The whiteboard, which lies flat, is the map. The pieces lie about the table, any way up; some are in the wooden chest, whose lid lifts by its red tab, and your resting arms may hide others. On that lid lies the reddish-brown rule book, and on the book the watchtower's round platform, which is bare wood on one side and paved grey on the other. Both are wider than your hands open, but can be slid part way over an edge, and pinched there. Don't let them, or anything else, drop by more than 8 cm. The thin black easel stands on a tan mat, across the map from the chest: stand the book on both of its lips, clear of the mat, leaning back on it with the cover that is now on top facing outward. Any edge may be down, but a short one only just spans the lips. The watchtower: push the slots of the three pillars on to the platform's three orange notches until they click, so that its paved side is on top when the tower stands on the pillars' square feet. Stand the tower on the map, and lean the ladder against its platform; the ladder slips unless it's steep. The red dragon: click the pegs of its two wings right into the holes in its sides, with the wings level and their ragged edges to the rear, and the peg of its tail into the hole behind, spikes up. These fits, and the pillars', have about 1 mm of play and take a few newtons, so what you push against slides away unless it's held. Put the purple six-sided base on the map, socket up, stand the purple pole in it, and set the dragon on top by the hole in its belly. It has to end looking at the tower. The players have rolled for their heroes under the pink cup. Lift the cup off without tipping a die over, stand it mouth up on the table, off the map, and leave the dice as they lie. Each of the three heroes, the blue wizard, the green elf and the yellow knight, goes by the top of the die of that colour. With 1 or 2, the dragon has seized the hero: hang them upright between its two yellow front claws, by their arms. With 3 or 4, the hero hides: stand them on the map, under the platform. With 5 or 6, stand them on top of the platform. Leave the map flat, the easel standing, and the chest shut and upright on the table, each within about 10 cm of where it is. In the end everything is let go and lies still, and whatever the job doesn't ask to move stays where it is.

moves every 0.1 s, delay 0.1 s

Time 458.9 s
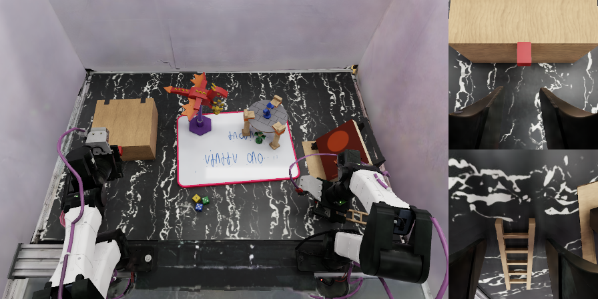C559 R590727330484599504524500597067 L418699361493550587600501507042

hold
R500500500500500501460
R500500500500500501460
R500500500500500501460
R500500500500500501463
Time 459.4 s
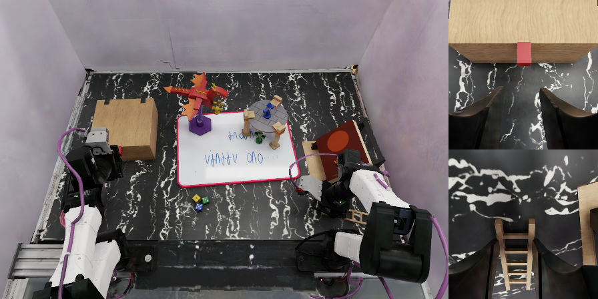C559 R590727330484599504524500597037 L418699361493550587600501507042

R499500500500500500463
R499500500500499500463
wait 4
R499487500
R500474500
R497461503502501501490
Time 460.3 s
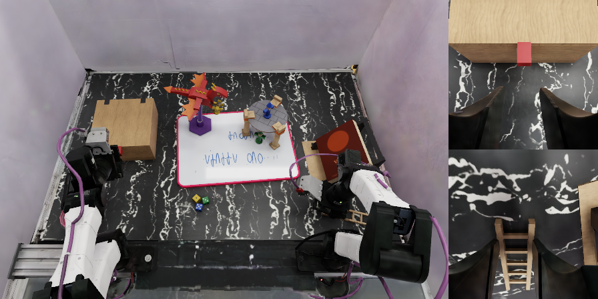C559 R590727330484599504525501597037 L418699361493550587600501507042

R494452509505503502490
R486453514509508506490
R478457516511513510490
R472460520513517513490
